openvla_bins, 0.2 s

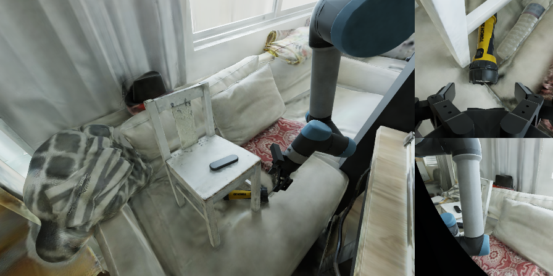R 276 183 751, -29 74 61, 9 -61 79, 85. Camera 825, -6 -72 -69

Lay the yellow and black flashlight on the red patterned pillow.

128 128 128 128 128 128 255
